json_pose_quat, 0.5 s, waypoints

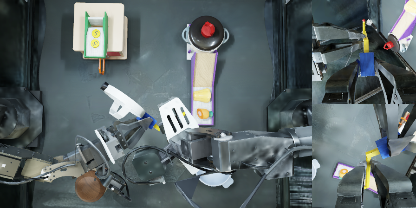R -18 -25 281, 14 36 -92, 86 42 30, 4. L -4 21 289, 43 -86 -27, 14 36 -92, 22. Camera -3 1 854, 6 -1 -100, 0 -100 1
{"right": {"position": [-0.018, -0.025, 0.281], "rotation": [0.033, -0.500, -0.843, -0.197], "gripper": 0.004}, "left": {"position": [-0.004, 0.021, 0.289], "rotation": [0.219, -0.069, 0.795, -0.562], "gripper": 0.022}}

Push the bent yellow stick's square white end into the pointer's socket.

{"right": {"position": [-0.019, -0.025, 0.281], "rotation": [0.034, -0.500, -0.843, -0.197], "gripper": 0.015}, "left": {"position": [-0.003, 0.021, 0.289], "rotation": [0.218, -0.075, 0.796, -0.560], "gripper": 0.000}}
